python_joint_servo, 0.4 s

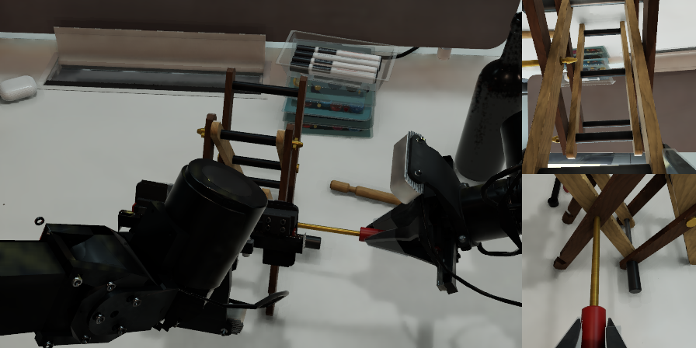R joints 1 117 87 -42 -57 -75, 429 -141 107, 12 85 -52, 99 -12 4, 16. L joints -50 99 66 -1 -38 158, 397 17 174, 88 -9 -47, 10 100 0, 80. Camera -28 -56 625, 72 7 -69, 10 -100 0
right.servo_j([0.011, 2.048, 1.511, -0.730, -1.001, -1.308])
right.gripper.move(0.016)
left.servo_j([-0.872, 1.730, 1.157, -0.026, -0.670, 2.760])
left.gripper.move(0.080)

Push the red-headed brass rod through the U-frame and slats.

right.servo_j([0.044, 2.061, 1.520, -0.701, -1.001, -1.260])
right.gripper.move(0.000)
left.servo_j([-0.876, 1.733, 1.162, -0.027, -0.665, 2.760])
left.gripper.move(0.038)
